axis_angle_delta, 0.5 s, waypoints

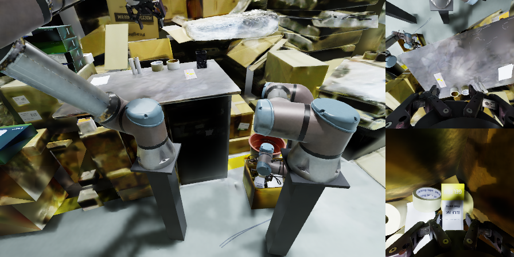R 353 -236 114, -1 0 -100, 23 97 0, 73. L 370 341 1080, 46 0 -89, 2 100 0, 88. Camera -475 19 1159, 79 17 -58, 16 -98 -8

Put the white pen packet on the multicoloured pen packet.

right position: -0.1 0.1 -0.7; gripper: 3.2
